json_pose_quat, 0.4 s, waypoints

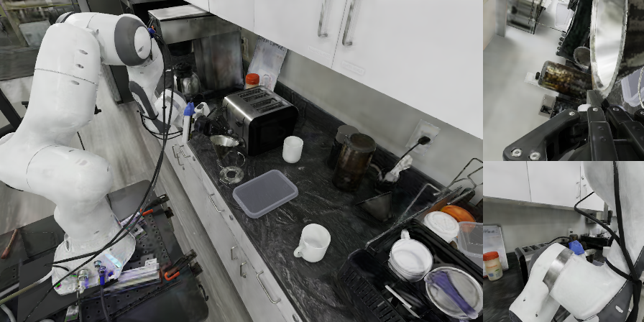R 517 152 148, 46 -89 -2, -31 -14 -94, 3. Camera 142 -536 719, 38 64 -66, 85 -52 -1
{"arm": {"position": [0.517, 0.152, 0.148], "rotation": [0.047, -0.288, 0.653, -0.699], "gripper": 0.003}}

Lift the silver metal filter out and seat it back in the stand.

{"arm": {"position": [0.539, 0.145, 0.109], "rotation": [0.182, -0.179, 0.685, -0.683], "gripper": 0.000}}
